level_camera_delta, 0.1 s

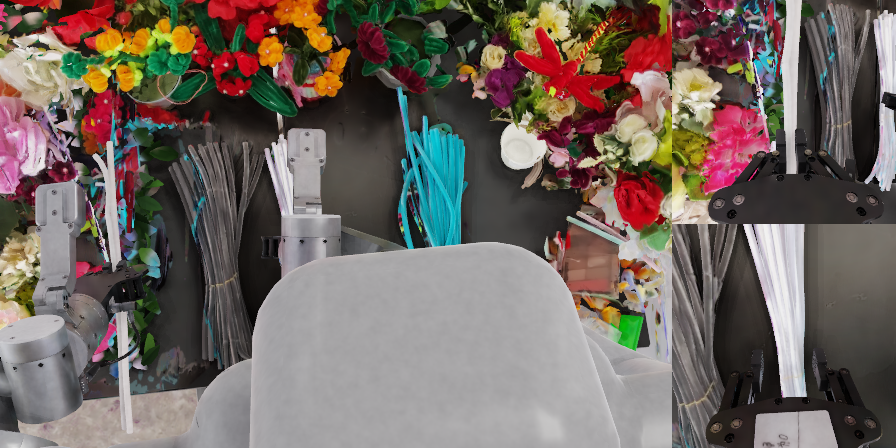R -46 1271 235, -9 97 24, 100 9 2, 43. L -241 1150 182, 5 87 49, 99 -12 10, 7. Camera 1329, 0 98 20, 100 0 0

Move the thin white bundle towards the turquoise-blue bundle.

R500511501500500498499 L500500500500500500493
